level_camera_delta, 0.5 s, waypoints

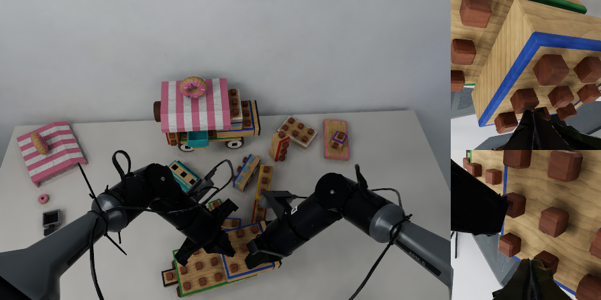R 52 662 173, -59 76 -27, 70 64 32, 0. L 6 660 193, 59 77 -25, 69 -32 65, 0. Camera 800, 0 84 54, 100 0 0

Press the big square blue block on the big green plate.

R513529496498499493500 L487531494496501508500
